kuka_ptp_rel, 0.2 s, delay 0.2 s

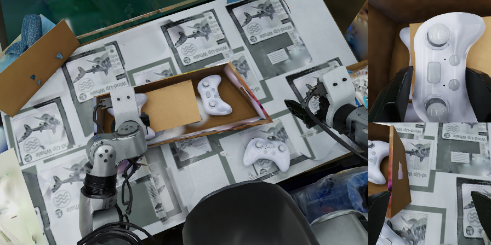R joints 3 -59 -43 -32 79 72 -1, 255 -269 173, 73 13 -67, 15 -99 -2, 80. L joints -52 32 -16 1 -101 69 75, 343 113 92, 54 -2 -84, -9 -99 -4, 52. Camera 113 56 771, 26 -9 -96, -30 -95 0

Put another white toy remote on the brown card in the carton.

R: GRIP(81.8)
L: PTP_REL {A1 0.02, A2 0.01, A3 0.04, A4 -0.02, A5 -0.12, A6 0.02, A7 0.11}
L: GRIP(11.1)
